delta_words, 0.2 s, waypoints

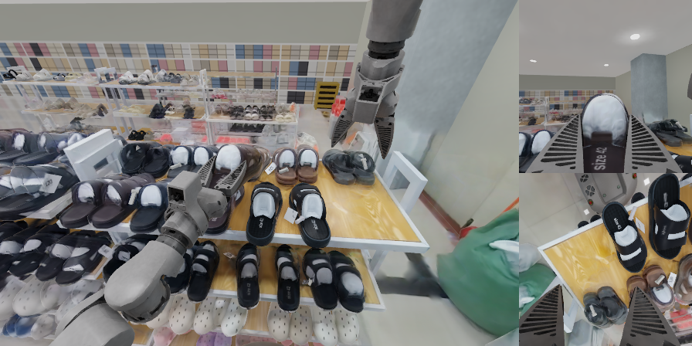R 266 251 507, 16 95 27, -87 0 50, 118. L -82 288 488, 31 -14 94, 95 0 -32, 77. Base. Camera 515, 0 55 84, 100 0 0

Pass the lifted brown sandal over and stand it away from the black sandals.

R right 0 tipaway 0 open 2 L right 29 down 7 near 1 tipaway 1 cw 1 close 39 B500500500
